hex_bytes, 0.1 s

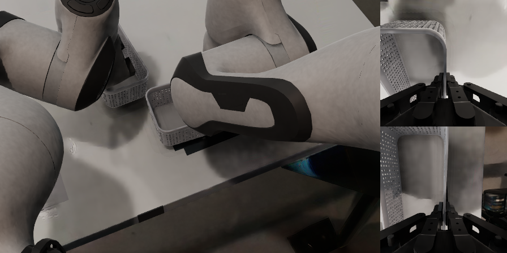R 57 788 532, -3 100 6, 34 6 -94, 4. L -185 799 654, -16 91 38, -88 4 -47, 4. Camera 859, 0 84 55, 100 0 0

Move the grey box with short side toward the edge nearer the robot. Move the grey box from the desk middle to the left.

8007FE806800800800FF680780280B800800800FFF
